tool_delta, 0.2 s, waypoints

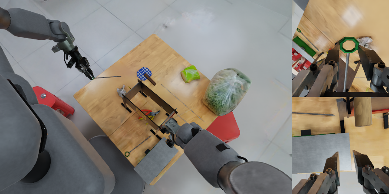R 118 926 146, -13 98 12, 68 0 73, 24. L -320 929 508, 41 79 -46, 11 46 88, 29. Camera 1111, 0 93 38, 100 0 0

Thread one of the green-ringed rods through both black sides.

R501501500501500500501 L482399533508485475471
